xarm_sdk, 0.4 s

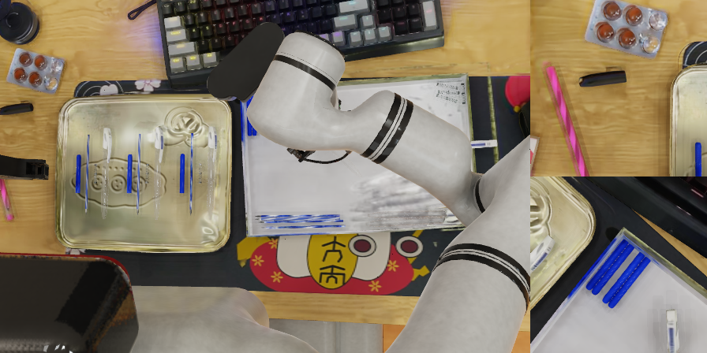R 262 -156 27, 0 0 -100, 69 -73 0, 8. L 216 232 70, 0 0 -100, -1 -100 0, 16. Camera 145 -202 862, 8 15 -99, 0 -99 -15
right.set_servo_cartesian([262.2, -156.5, 26.8, -179.9, 0.0, 43.5])
right.set_gripper_position(107)
left.set_servo_cartesian([215.5, 232.3, 70.0, -180.0, -0.1, -0.6])
left.set_gripper_position(213)

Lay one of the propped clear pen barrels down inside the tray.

right.set_servo_cartesian([262.2, -154.6, 13.7, -180.0, 0.0, 43.7])
right.set_gripper_position(0)
left.set_servo_cartesian([215.4, 232.3, 70.0, -180.0, 0.0, -0.6])
left.set_gripper_position(208)
